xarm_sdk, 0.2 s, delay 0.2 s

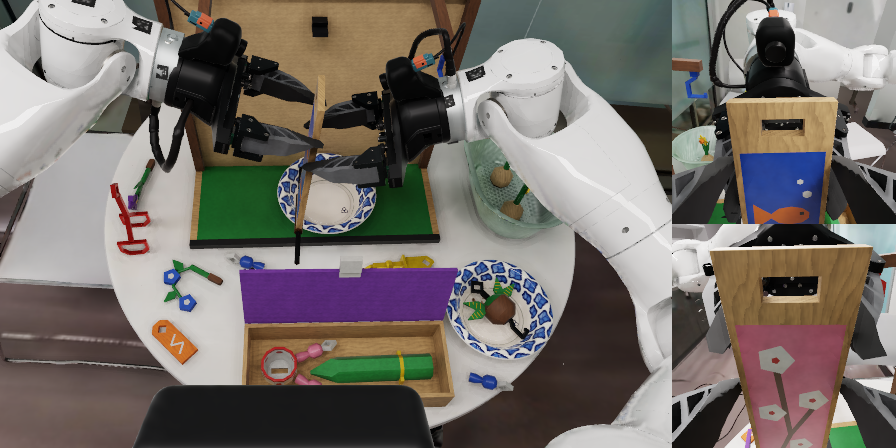R 432 -30 342, 3 97 -24, 99 -6 -10, 59. L 436 -33 378, -9 -96 -27, -99 6 10, 60. Camera 3 -3 847, 53 -8 -84, -6 -100 6
right.set_servo_cartesian([432.0, -30.5, 342.0, -157.5, -74.8, 65.0])
right.set_gripper_position(719)
left.set_servo_cartesian([435.6, -33.0, 377.8, 160.1, -73.2, -74.5])
left.set_gripper_position(726)

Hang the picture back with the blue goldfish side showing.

right.set_servo_cartesian([431.9, -30.4, 342.0, -157.4, -74.8, 64.9])
right.set_gripper_position(850)
left.set_gripper_position(221)
